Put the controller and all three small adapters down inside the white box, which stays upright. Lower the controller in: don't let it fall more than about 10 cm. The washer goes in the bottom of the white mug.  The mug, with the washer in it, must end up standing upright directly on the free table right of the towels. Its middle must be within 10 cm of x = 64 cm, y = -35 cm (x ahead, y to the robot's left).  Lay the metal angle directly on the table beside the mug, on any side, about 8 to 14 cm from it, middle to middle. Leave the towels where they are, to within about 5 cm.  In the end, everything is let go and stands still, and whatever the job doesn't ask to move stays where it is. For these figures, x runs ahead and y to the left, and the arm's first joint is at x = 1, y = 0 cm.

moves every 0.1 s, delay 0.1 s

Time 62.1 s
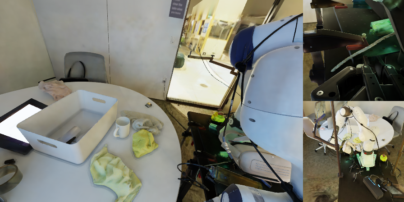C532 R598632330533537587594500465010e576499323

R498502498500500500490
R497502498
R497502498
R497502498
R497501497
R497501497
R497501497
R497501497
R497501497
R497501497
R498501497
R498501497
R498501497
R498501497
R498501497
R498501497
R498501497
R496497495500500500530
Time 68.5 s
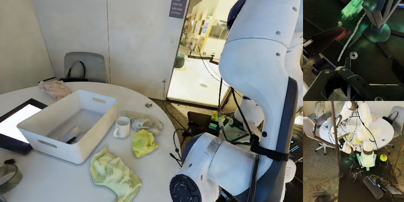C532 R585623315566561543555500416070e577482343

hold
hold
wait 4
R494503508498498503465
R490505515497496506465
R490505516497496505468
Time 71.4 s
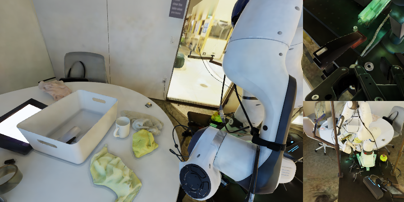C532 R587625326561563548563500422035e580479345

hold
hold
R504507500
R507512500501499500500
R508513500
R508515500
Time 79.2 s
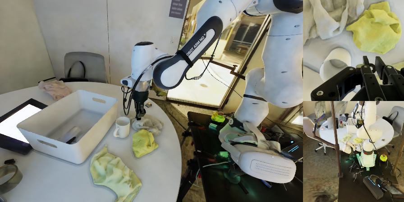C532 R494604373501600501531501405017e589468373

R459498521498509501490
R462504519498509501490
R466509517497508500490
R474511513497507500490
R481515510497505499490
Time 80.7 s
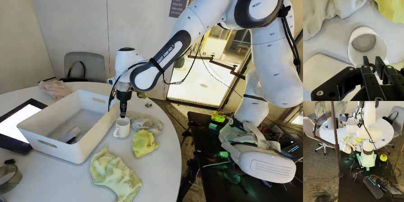C532 R476614383497600501518501402017e574480377

R499502501
hold
R499498500
R500498500
R500498500
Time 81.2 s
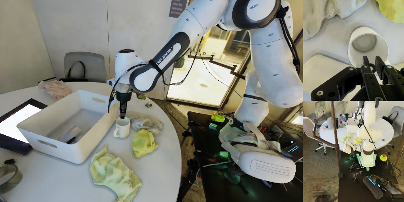C532 R475615383497600501518501402017e573481377

hold
hold
hold
hold
R501499499
R501499498
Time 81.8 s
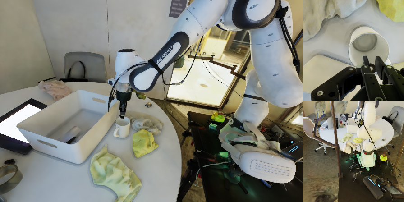C532 R475615383497600500516500401017e573481377

R501499499
R501499499
hold
hold
hold
hold
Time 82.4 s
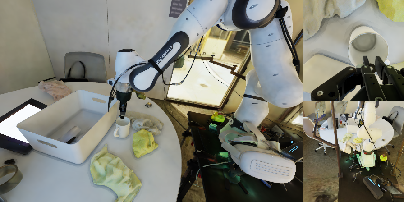C532 R475615383497600499517500402017e573481377

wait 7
R502512500
R502524500
R502524500
R500531501
R497532501
R496531502
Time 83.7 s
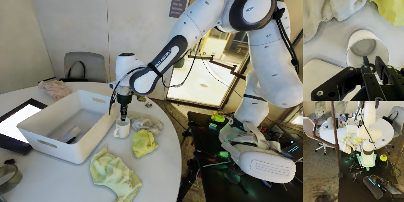C532 R477621382499600499517499402017e571483378

R495527502
R494524503
R493521504
R492519504
R491518504
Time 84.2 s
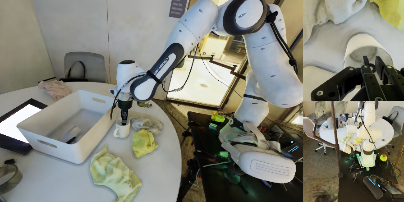C532 R478627382499600498517498402017e569486378

R491515504
R491515505
R491516505
R492515505
R492513504
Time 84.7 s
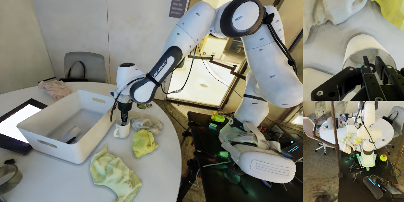C532 R477630382499600498517498401017e568488378

R492511504
R492509504
R492508504
R492508504
R493508504
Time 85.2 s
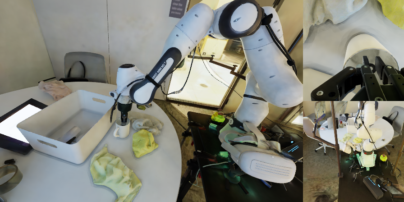C532 R477631382498600498517498401017e567489379

R495506502
R497503501
hold
hold
R501498501
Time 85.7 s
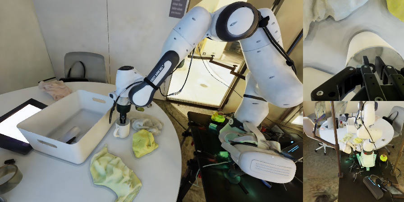C532 R475633383497600499517500402017e565491378

R502498501
R502499501
R502499501
R502499500
R502499500
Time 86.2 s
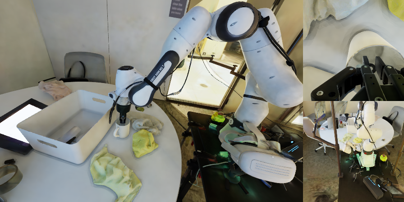C532 R475633383497600499518500402017e565491378

R502499500
R502499500
R502499500
R502499500
R502499500
R502499500
R502499500
R502499500
R502499500
R502499500500500500517
R502499500500500500517
R502499500500500500517
R501498500500500500508
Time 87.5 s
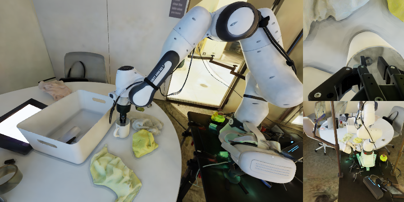C532 R475632383497600500518500402034e566491378

R502501499
R501502499
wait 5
R499488500
R499475501
R499462504
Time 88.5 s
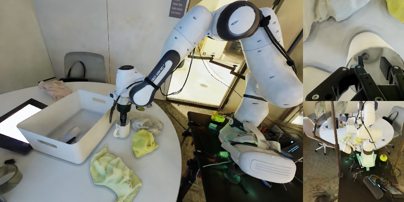C532 R475631383496600500518500402034e567489378

R500453506
R502457510
R503465512
R504481513
R503493514
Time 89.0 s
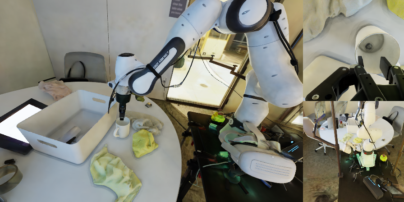C532 R474618387496600501516502401034e571484378

R502508513498498499500
R501517512498498499500
R499517508498498499500
R496520504498497500500
R493519501498497501500
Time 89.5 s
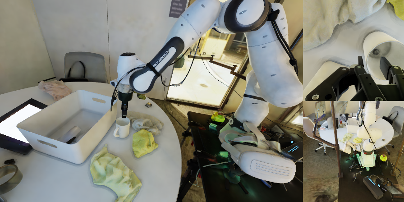C532 R476621392498600501515501401034e571484380

R490518500498497501500
R489516500498498502500
R488515501499498502500
R487513502499498502500
R487513502499498502500
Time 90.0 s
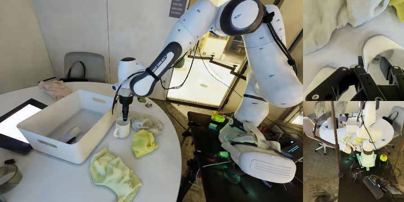C532 R477626392499600500516501401034e569487381

R487513502499498502500
R487511503499498502500
R487508503499498502500
R487506503499498502500
R488504503499498502500
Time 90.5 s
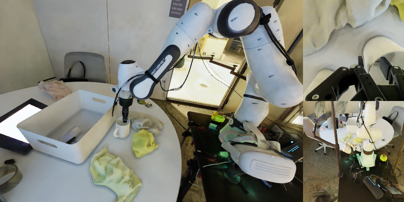C532 R477629392499600500516500401034e568488381

R488504503499498502500
R490504502
R493503501
R496502499
R498501498
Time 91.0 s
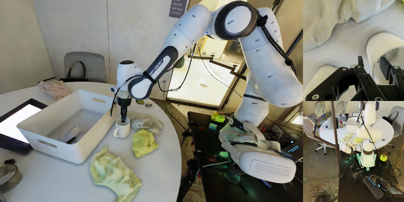C532 R474630393497600500518500402034e567490382

hold
R501499499
R501499499
R502499499
R502499499
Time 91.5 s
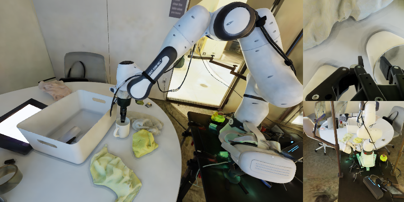C532 R474630392497600499518500402034e566491382

R502499499
R502499499
R502499499
R502499499
R502499499
R502499500
R502499500
R502499501
R502499500
R502499500
R502498500
R501498500
R501498500
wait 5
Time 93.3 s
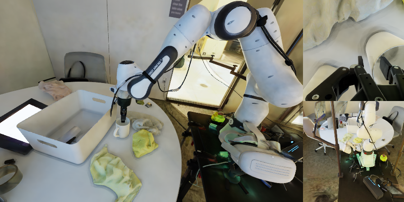C532 R474630393497600499517500402034e567490382

hold
R500500500500500500466
R499500500500500500466
R500500500500500500470
R500500500500500500480
R500500500500500500490
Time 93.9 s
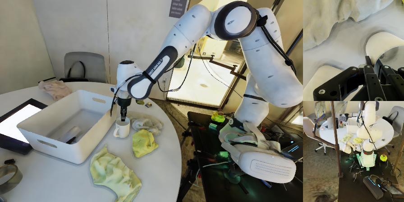C532 R474630392497600499517500402006e567490382

R500500500500500500494
R500500500500500500494
R500500500500500500494
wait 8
R500485504
R501470508
R504456523
R508447535
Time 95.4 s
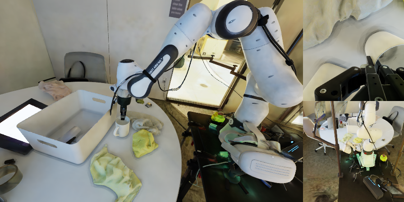C532 R473626394496600500517501401006e569488382

R511452544
R513460547
R514470546
R513480544
R511485543
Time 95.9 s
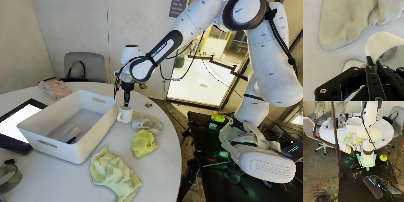C532 R477612412496600501516501401006e575482386

R509486543
R507487544
R505487546
R503488545
R501490546
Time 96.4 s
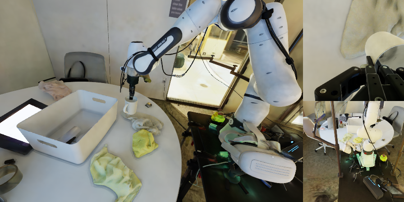C532 R481610429496600501516501401006e577481392

R500492546
R499495546
R498498547
R497501549
R497502549
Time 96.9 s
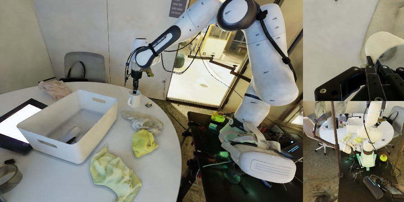C532 R485608446496600501516502401006e578483398

R497503550
R497503550
R496503549
R496504550
R496505550
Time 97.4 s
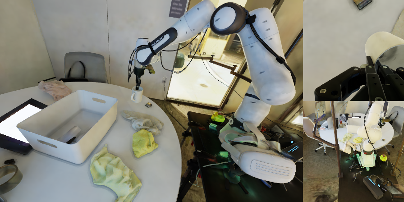C532 R488609464497600501516502401006e578488404

R497507551
R497511551
R497514552
R497517551
R496525540
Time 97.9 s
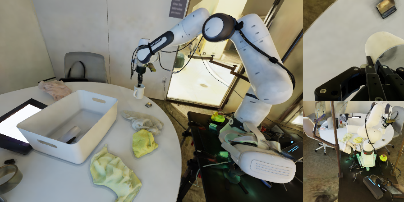C532 R490612481497600501516501401006e577496412

R494531528
R493533517
R492530511
R491523510
R491517510
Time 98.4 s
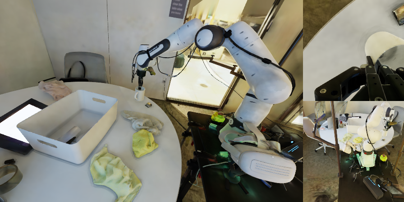C532 R491623487498600500517500401006e575505417

R491513509
R492511509
R493509508
R493510508
R494511508
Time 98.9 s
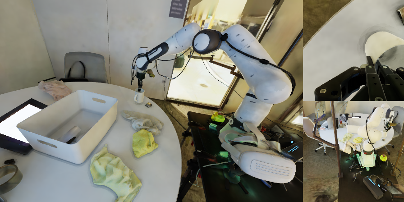C532 R490627487499600499517500401006e573509417

R493509508
R494508508
R493507508
R494505507
R494504507
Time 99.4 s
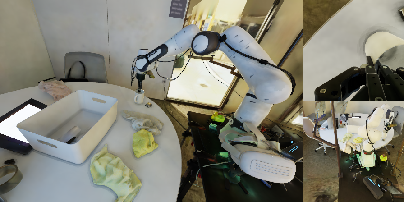C532 R490629487499600499517500401006e573510418

R494503507
R494502507
R494502507
R495502506
R496502505
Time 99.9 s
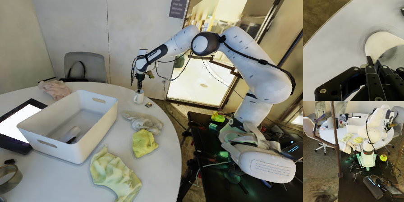C532 R489629489498600500517500402006e573511418

R498502502
R499502499
R500502497
R501502497
R501502497
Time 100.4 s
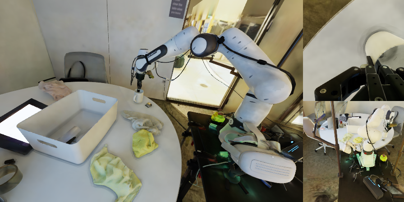C532 R488629490496600500517500402006e573513419

R501502497
R501502497
R502502497
R502501498
R502501499
R502501499
R502501499
R502501499500500499525
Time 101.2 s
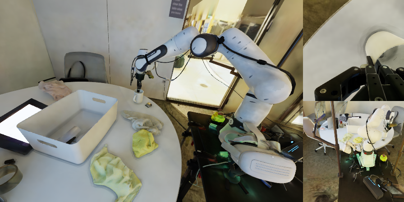C532 R488630489496600499518500402006e573513419

R502501499500500499525
R502501500500500500524
R501499501501500500514
R500498502501500500505
R500497502
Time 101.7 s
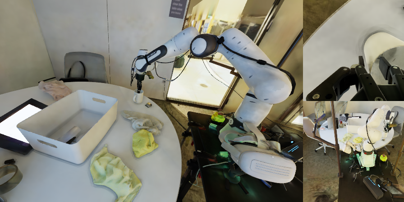C532 R489630489497600498518499402032e573513419

R500497502
R500497502
R500497502
R500498502
R501498502
R501498502
R502487499
R503475497502501500500
R506470492503501500500
R510469487504501499500
R513473482505501499500
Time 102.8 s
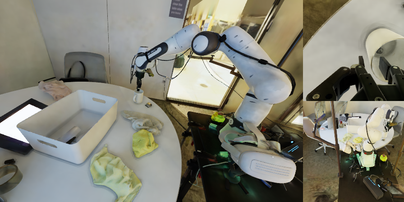C532 R488623489495600500518501402032e574508417

R514477479506502498500
R516481477506502498500
R517482477506502498500
R517483477506502499500
R518483478506503499500
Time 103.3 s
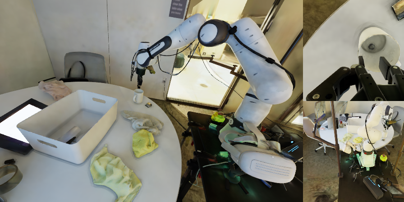C532 R489615483496600506517507402032e576497411

R519481476507503499500
R519480473508503499500
R524473461512503500500
R528467449515504500500
R530467444515504500500
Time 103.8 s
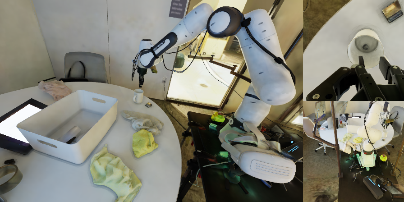C532 R493608475497598519515519403032e579485402

R531468442513504501500
R531470447512503501500
R531473452511503502500
R530475455511503502500
R528477455510503503500
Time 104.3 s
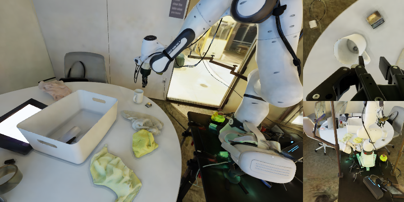C532 R501597457498593536513536407032e587472386

R526477455509502503500
R525477454508501503500
R525477455508501503500
R527477456507501502500
R529477457506500501500
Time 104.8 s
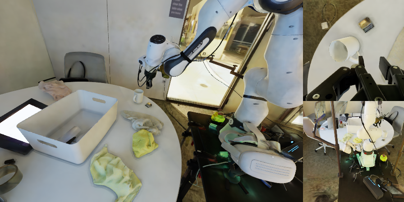C532 R508591441496588547512547412032e598463377

R529476458505500501500
R529476459505499501500
R529476459504499501500
R529476458504499501500
R529477458503498501500
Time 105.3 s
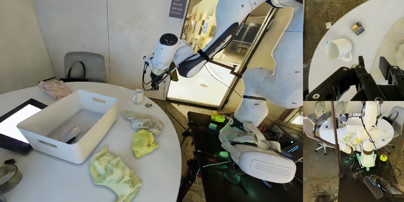C532 R516585425495586551515551415032e611458375

R529477458503497501500
R530478459502497501500
R530478460502496500500
R530479460501495500500
R530479460501495501500
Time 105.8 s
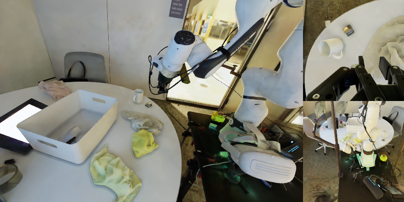C532 R524580409492585552520553417032e626455374

R531480460500495501500
R532481459499495501500
R532481459498495500500
R533482458497495500500
R533483457496494499500
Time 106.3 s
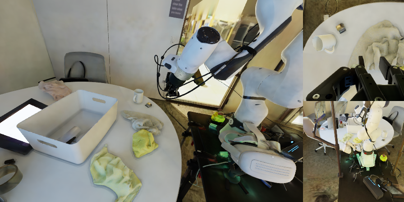C532 R533575394487585551527553419032e642456375

R533483458495493499500
R533483458495492499500
R533483459495491499500
R533484458494490499500
R534485459494490498500
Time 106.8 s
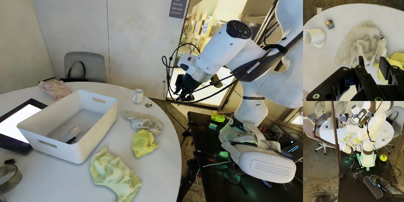C532 R543571378483587546535549420032e656459380

R535485459494489498500
R535485459495489499500e540525536
R535486460495489499500e536527538
R536487460495489498500
R537487460495489498500
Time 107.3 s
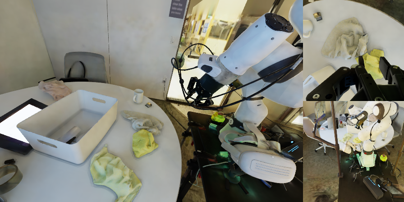C532 R554568364479590539546544423032e668466389

R538487462495489497500
R539488463496489497500
R539488464496489497500
R540489464496489496500
R542490465497489496500
